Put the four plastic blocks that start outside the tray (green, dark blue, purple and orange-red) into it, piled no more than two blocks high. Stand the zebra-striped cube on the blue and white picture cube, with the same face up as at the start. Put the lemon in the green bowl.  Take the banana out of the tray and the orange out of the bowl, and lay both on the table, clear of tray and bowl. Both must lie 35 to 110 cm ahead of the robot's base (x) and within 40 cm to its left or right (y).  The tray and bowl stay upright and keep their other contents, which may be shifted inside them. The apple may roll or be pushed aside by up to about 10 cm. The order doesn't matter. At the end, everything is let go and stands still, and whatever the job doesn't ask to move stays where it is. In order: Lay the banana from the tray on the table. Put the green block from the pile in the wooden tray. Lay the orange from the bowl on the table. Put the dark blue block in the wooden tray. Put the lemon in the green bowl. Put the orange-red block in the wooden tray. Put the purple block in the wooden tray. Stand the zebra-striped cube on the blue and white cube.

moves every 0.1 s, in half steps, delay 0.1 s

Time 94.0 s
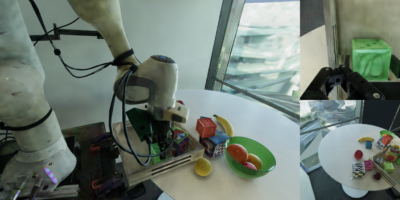C528 R513610350501600500459500591066e436457340

R505376497499506504515
R543354491497516505512
R581344485497526505500
R626374477493540508500
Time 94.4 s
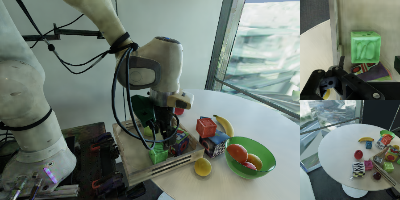C528 R517593350500600502463498593081e428455335

R660410472491548514500
R684456473490558519500
R701494473491562523500
R713522474489564527500
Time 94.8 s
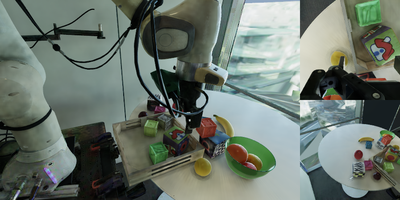C528 R538576347498600504486496599081e434457337

R718538476489562527500
R721546479491558526500
R721550481493556524500
R689572486492544522500
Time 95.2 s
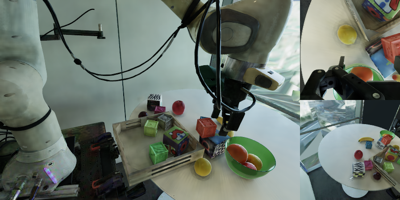C528 R566576343491599506515496599081e458467346

R658592493494536520500
R604602500496524517500
R563602507495516513500
R533576511496510511500
